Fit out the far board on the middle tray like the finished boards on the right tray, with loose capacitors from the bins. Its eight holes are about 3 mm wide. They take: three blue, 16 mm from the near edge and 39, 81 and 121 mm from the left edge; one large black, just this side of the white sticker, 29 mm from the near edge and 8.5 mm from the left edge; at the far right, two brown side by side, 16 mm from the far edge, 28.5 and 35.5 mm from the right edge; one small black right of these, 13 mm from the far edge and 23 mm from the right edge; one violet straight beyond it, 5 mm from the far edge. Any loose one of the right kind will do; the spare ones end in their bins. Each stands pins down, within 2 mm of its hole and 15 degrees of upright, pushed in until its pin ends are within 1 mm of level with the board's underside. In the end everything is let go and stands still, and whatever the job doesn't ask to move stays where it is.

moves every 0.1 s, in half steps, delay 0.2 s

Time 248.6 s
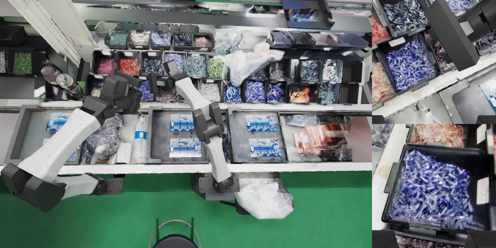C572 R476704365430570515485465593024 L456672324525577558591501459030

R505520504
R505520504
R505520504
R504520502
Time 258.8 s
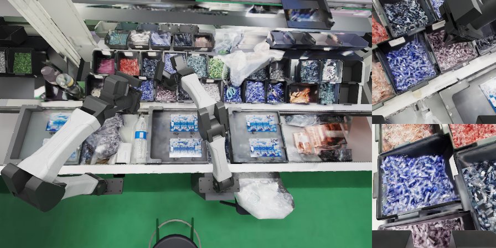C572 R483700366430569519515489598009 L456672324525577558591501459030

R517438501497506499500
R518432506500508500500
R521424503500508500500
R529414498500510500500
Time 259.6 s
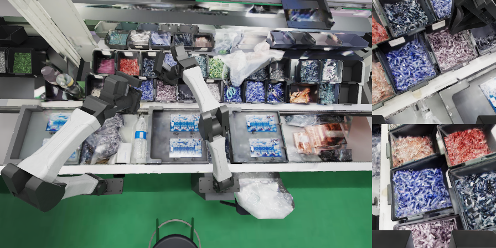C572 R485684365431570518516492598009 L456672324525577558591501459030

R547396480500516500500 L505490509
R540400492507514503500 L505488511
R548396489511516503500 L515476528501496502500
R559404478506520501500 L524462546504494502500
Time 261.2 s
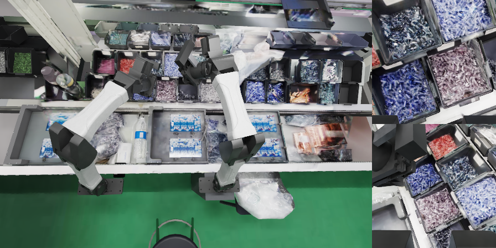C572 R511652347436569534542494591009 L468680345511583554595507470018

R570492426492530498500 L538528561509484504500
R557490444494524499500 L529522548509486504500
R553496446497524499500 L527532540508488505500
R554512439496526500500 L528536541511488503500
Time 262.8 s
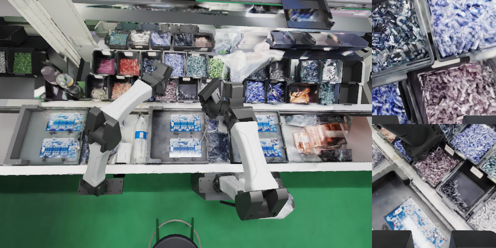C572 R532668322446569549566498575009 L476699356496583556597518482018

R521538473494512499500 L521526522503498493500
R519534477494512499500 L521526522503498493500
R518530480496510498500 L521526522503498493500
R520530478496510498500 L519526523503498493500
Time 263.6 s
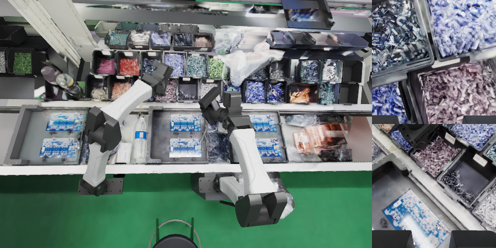C572 R533675318448569550568498573009 L476699356496583556597518482018

R516518483496510498500 L519526523503498493500
R514514484497508499500 L519526523503498493500
R514514484497508499500 L519526523503498493500
R512514485494508499500 L521526522503498493500
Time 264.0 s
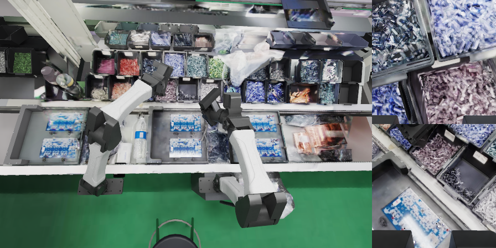C572 R534677318448569551569498573009 L476699356496583556597518482018

R512514485494508499500 L521526522503498493500
R511512488496508498500 L521526522503498493500
R509508492497506499500 L521526522503498493500
R505504497 L519526523503498493500
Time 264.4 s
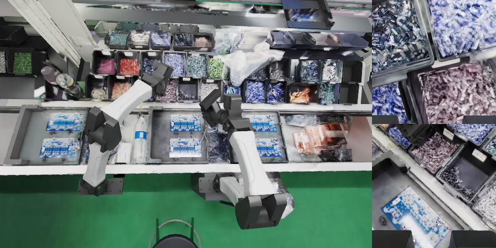C572 R534677317449569551570499571009 L476699356496583556597518482018

L519526523503498493500
L521526522503498493500
L521526522503498493500
L521526522503498493500
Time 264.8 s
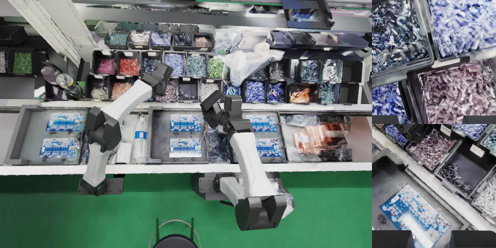C572 R535678316450570552572499570009 L476699356496583556597518482018

L500500500500500500500
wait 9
L502500503
L504498502501500497500
L508498509504498495500
L516498514503498493500
L515504517503498493500
L515508521505498492500
L518512524505498492500
L520516525503498493500
L519520526503498493500
L518526524503498493500
L506522510
L505500509
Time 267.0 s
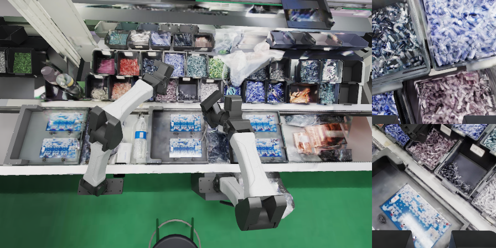C572 R535678316451570552572499570009 L478701359497582558597516482018

L504488510503498493500
L504488510504498495500
L501488506
L500490504
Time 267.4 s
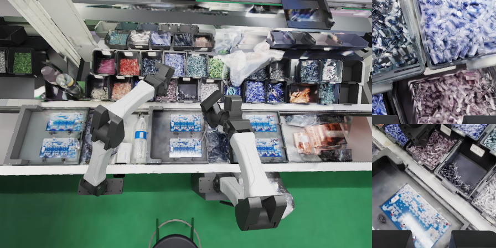C572 R535678316451570552572499570009 L478704359497582557597516482018

L500490504
L499490506
L500490504
L500490504
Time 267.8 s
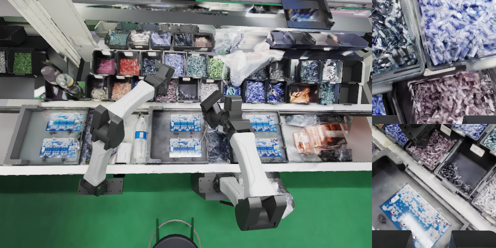C572 R535678316451570552572499570009 L478704359497582557597515483018

L502490503
L502490503
L502490503
L502490503
L502490503
L501492502
L500496500
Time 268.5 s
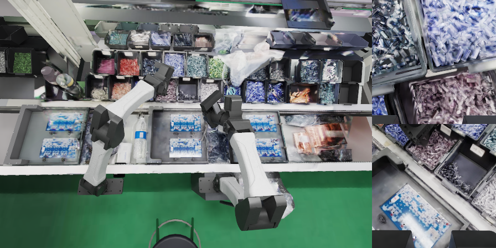C572 R535678316451570552572499570009 L478704360497582558597515483018

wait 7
L501496497500498500509
L501494497499498498509
L503480489499490498500
L506468482499482498500
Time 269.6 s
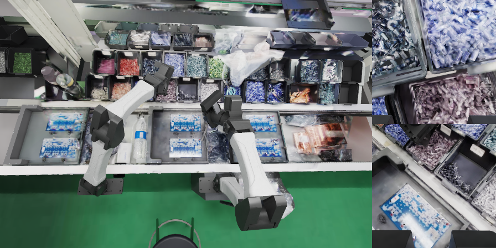C572 R535678316451570552572499570009 L478703360498582558597515483026

L511448479502472496500
L514432482507464493500
L516424476510458494500
L518420472513456494500
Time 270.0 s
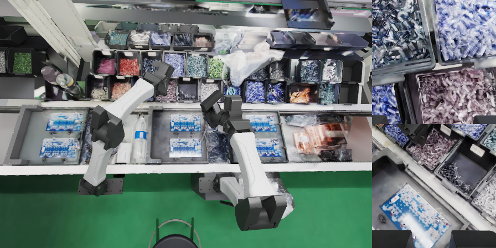C572 R535678316451570552572499570009 L477700357493584554599514491027

L519418474517456494500
L516420476519454493500
L513428475520454495500
L512432481522454494500
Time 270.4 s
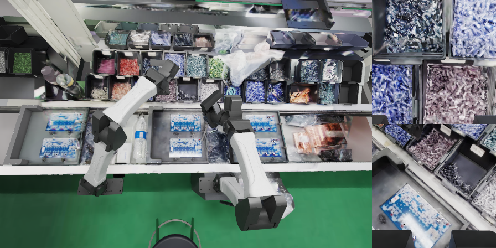C572 R535678316451570552572499570009 L480690351483583553599513511027

L514448484523456495500
L514466489524458497500
L519506500519462500500
L522542510515466502500
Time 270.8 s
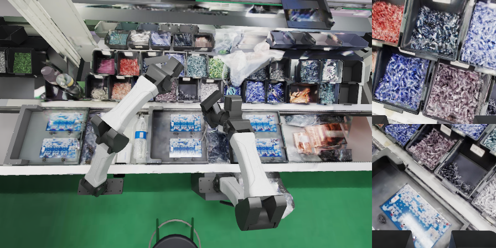C572 R535678316450570552572499570009 L481676347475579556594507532027

L528584523509474504500
L527610525504480507500
L523598521503486508500
L520592518501490509500
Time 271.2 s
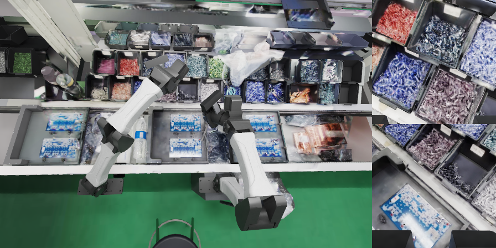C572 R535678316450570552572499570009 L485677348469575558588500547027

L521584515503492508500
L522580517504494507500
L517576508501494509500
L511574503499496510500
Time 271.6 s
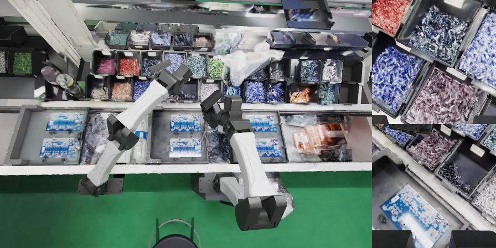C572 R535678316450570552572499570009 L488687352466574558586498552027

L510574501497496511500
L508570497497496511500
L504572495496498512500
L506568494495498510500
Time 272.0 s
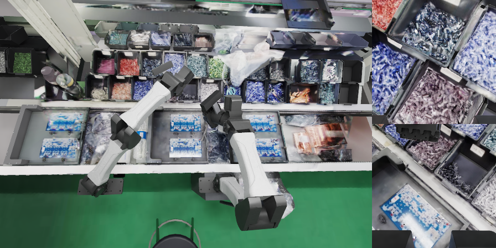C572 R535678316450570552572499570009 L490691355465573560584496554027

L503564493496498512500
L501564490494498513500
L501564490494500513500
L504564491493500511500
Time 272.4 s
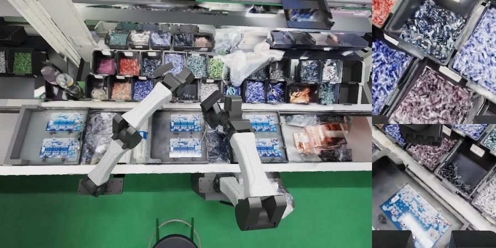C572 R535678316450570552572499570009 L491694356465572560583495555027

L501560490493500511500
L500560488492500514500
L500556488494500513500
L500552488493500511500
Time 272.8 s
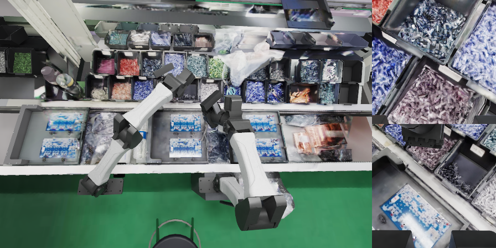C572 R535678316450570552572499570009 L491696356465572560583495555027

L502546487495500510500
L502546487495500510500
L501542490495500510500
L497534492495500508500
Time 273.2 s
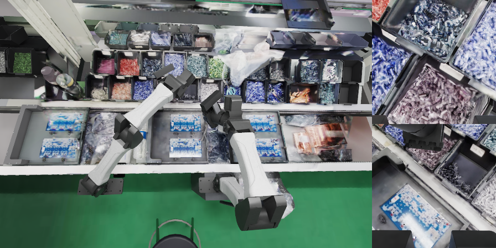C572 R535678316450570552572499570009 L491697356464572559583496555027

L496518498
L497496502
L499490503
L497490499
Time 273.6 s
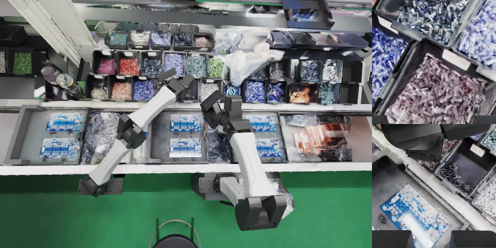C572 R535678316450570552572499570009 L491703354461572557583502555027

L498488501
L498490501
L498490501
L498490501
L498490501
L500490500
L500490500
L500490500500500500489
L500490500500502500489
L504486502
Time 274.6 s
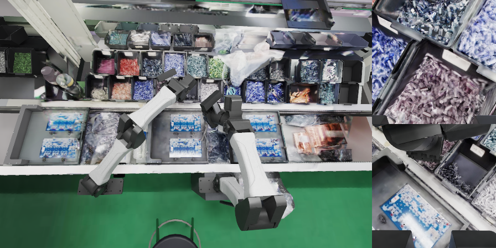C572 R535678316450570552572499570009 L491704354460572557583502555022

L506488506502502496500
L499488498497504499500
L498490497494508501500
L499488494491512501500
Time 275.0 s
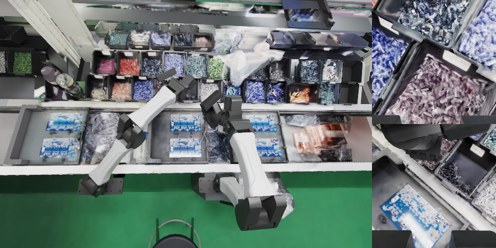C572 R535678316450570552572499570009 L491703354461572557583502555016

L499486491488514500500
L496484490486516500500
L494486490484516501500
L489488490482518502500
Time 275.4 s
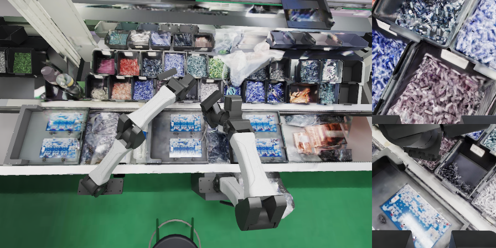C572 R535678316450570552572499570009 L491702353462573557586504551016

L491486494484518501500
L494480494485518498500
L496476493485520498500
L498474497486520497500
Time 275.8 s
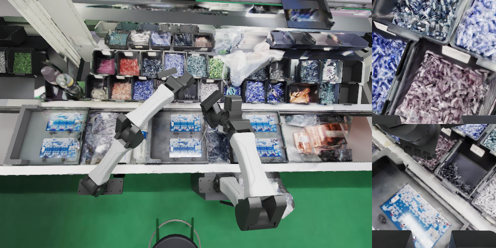C572 R535678316450570552572499570009 L489702351464577553589511544016

L497476495486520497500
L497478495486520497500
L496482493486522497500
L497480495486522497500
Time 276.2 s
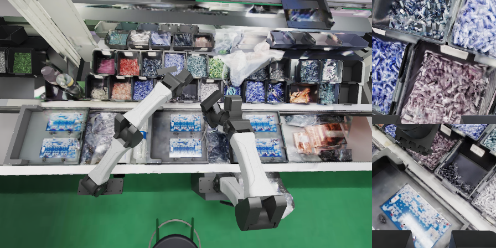C572 R535678316450570552572499570009 L487699350468580550592514536016

L494482494486522497500
L493486493485522498500
L493488493485522498500
L493484493486522497500
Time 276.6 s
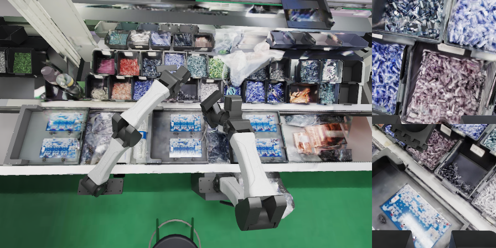C572 R535678316450570552572499570009 L486696349472583548595516526016

L498484497488522496500
L497484495488524496500
L495482496488524496500
L494484494488524496500
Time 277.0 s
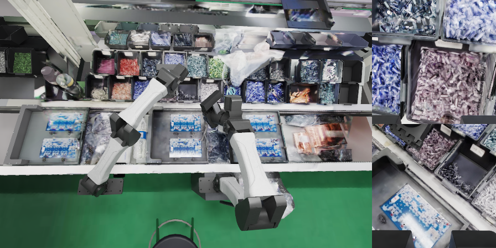C572 R535678316450570552572499570009 L485695347476587544597518516016

L494484494488524496500
L493480493488524496500
L493480493489524497500
L494480494490524495500
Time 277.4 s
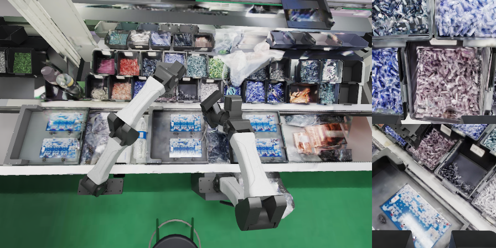C572 R535678316450570552572499570009 L483693346481589541598518505016

L496480498491524494500
L495480496490524495500
L494478494490524495500
L496480498491524494500
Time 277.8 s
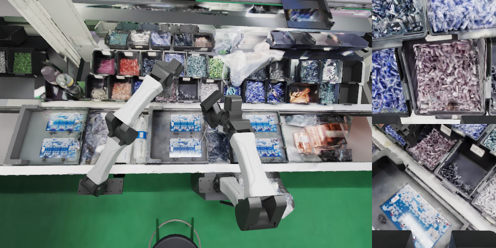C572 R535678316450570552572499570009 L482691345486591538598518494016

L498492497490524495500
L494500494489524497500
L495498496491524496500
L495496496490526495500
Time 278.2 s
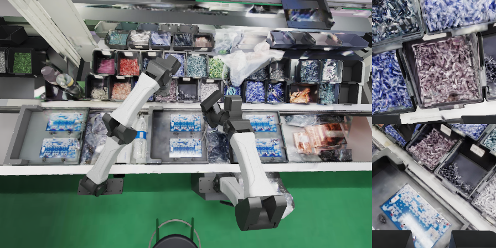C572 R535678316450570552572499570009 L481686344491593536598515484016

L495492496490526495500
L495488496491526494500
L496482498493526493500
L496480498495526491500
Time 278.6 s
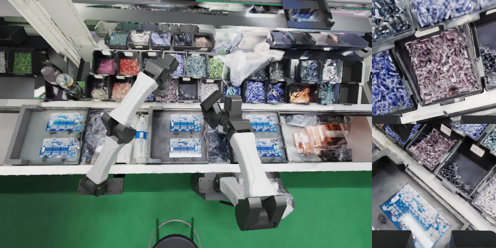C572 R535678316450570552572499570009 L479686343495595532595514473016

L496478498495524491500
L497476499496524490500
L497476499496526490500
L496478498496526490500
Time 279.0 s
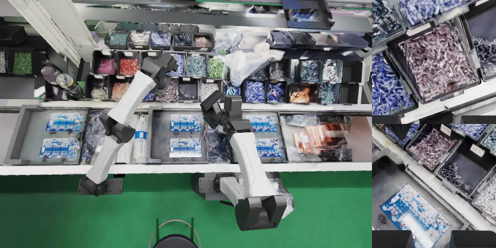C572 R535678316450570552572499570009 L478686343501596528592511462016

L496480498496526493500
L495484496496526493500
L495488496494526494500
L493492497493526493500
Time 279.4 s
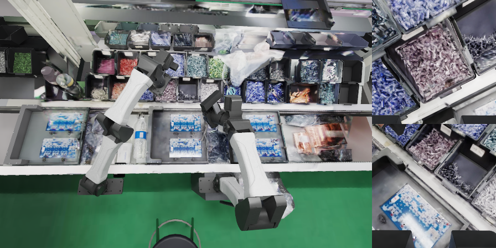C572 R535678316450570552572499570009 L477683343507596528588508453016

L492494495493526493500
L492496495493526493500
L493496493494526494500
L495496491494526494500
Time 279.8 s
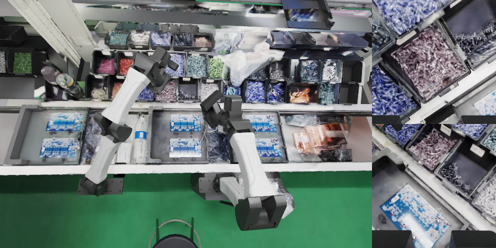C572 R535678316450570552572499570009 L476681344513596526582505443016

L496498493494526494500
L496498498495526491500
L496498500495526491500
L496496500497526492500
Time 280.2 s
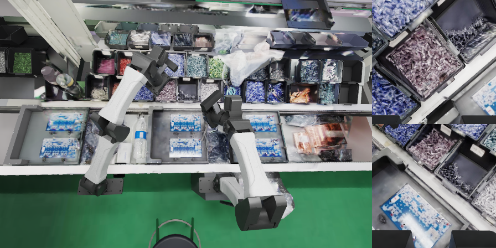C572 R535678316450570552572499570009 L476679343518596523575502434016

L496494498497526492500
L498492497497526492500
L497490495496526490500
L495492496496524490500
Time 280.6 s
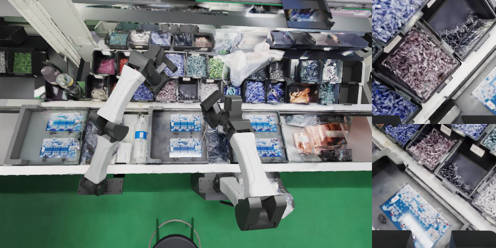C572 R535678316450570552572499570009 L475679344523595520568499427016

L495494496497524492500
L495498496497526492500
L497498495497526492500
L497498495497526492500
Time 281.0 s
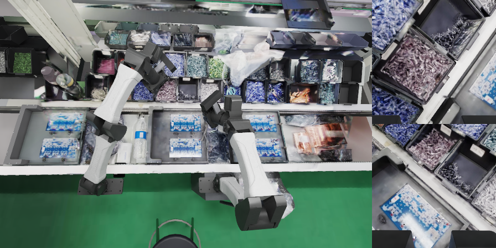C572 R535678316450570552572499570009 L474677344529594519560498420016

L497498495497524492500
L498500497497524492500
L499502498499524491500
L500510500499524491500
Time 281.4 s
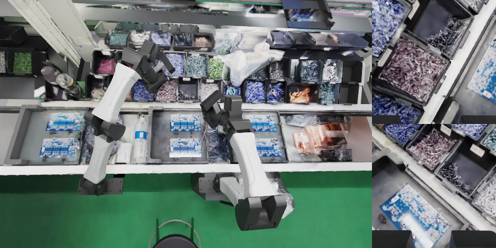C572 R535678316450570552572499570009 L474676345534593516551497414016

L503514505499522491500
L504512507499518491500
L503510505499512494500
L502512503498508497500
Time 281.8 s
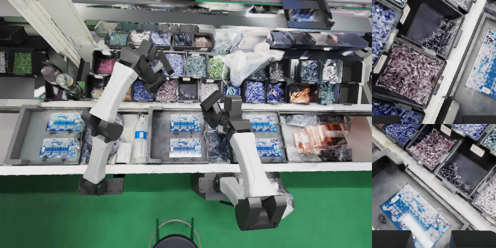C572 R535678316450570552572499570009 L474676345539591514542496409016

L502512503498506497500
L503512505
L502512503
L500512504
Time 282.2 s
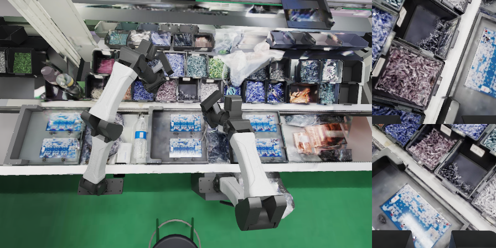C572 R535678316450570552572499570009 L474676345540591512539495408016

L500518504
L501518502
L501518502
L501516502
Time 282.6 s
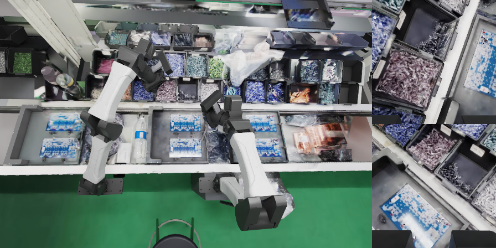C572 R535678316450570552572499570009 L474675346542590512537495407016

L501516502
L501512502
hold
L499490498
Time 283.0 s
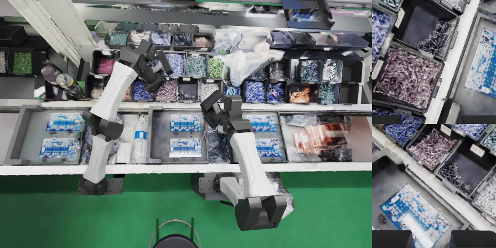C572 R535678316450570552572499570009 L474678346542590511537494407016

L499490498
L499490498
L499490498
L499490498
L499492498
L499492498
L499492498
L499492498
L501502506503504498500
L506512513504510495500
L509526518505514492500
L509538523505518492500
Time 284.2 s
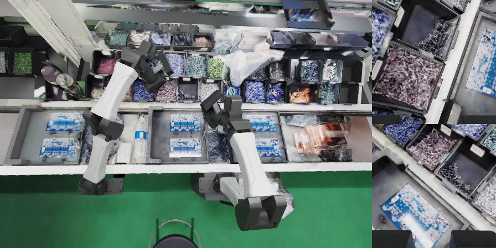C572 R535678316450570552572499570009 L475679347542590511537494407016

L508548521502518492500
L508548521502520492500
L510552520502520492500
L513560520500520493500
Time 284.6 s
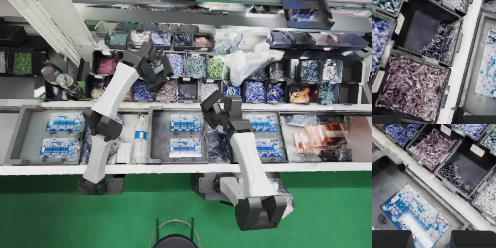C572 R535678316450570552572499570009 L476684351546588511530497405016

L512572519499520494500
L512580519497518495500
L506584510492514498500
L504588502490512499500
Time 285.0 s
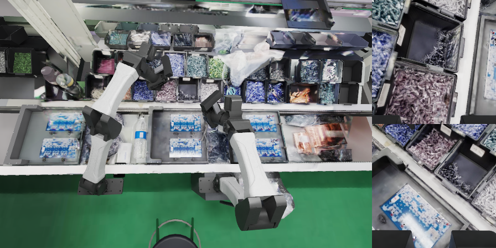C572 R535678316450570552572499570009 L478686356552584513521502402016

L504584502491510501500
L503576501491510501500
L501560502493508500500
L501564502493508500500
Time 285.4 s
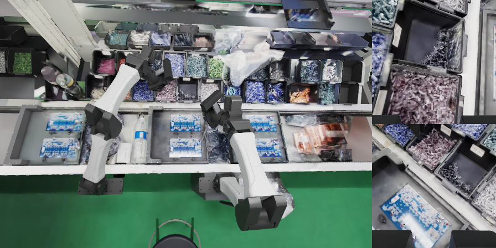C572 R535678316450570552572499570009 L479692357554583511516503401016

L500570500490506499500
L500570500490506499500
L500568500491506501500
L501568497489506502500
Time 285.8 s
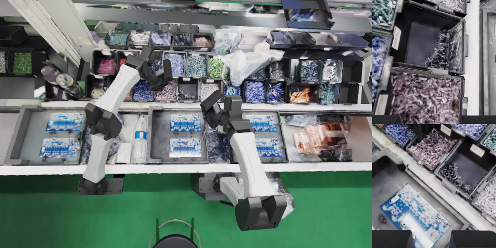C572 R535678316450570552572499570009 L480693359556582511513504401016

L500566496488504503500
L499564494488504503500
L498558497489502502500
L498552497491502501500
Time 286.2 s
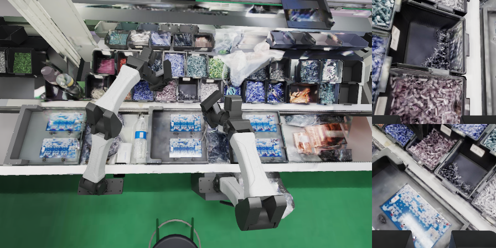C572 R535678316450570552572499570009 L480696359557582510511504401016

L498550497489502502500
L496550493489502502500
L497542495492502503500
L499524498
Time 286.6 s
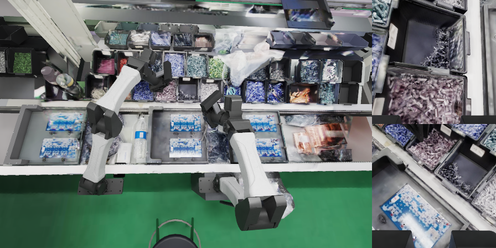C572 R535678316450570552572499570009 L480698359557582508511503401016

L502510499
L502506499
L500506500
L501506497
